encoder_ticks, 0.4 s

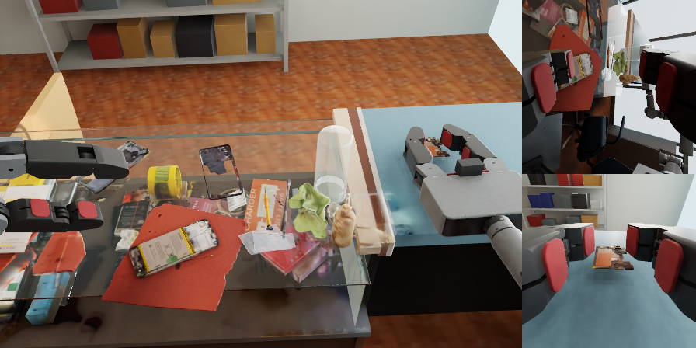R joints 2 54 111 104 -31 -79 -26, 731 -375 42, 99 3 -16, 4 -100 1, 47. L joints 15 65 -89 -94 -83 113 -69, 493 252 160, 40 -76 -51, 2 -55 83, 106. Camera -3 -2 676, 71 0 -71, -3 -100 -3
2068,2663,3309,3228,1696,1151,1754,47,2219,2784,1037,975,1103,3329,1258,106

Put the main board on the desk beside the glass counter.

2055,2671,3312,3213,1696,1150,1763,46,2219,2784,1037,975,1103,3329,1258,106
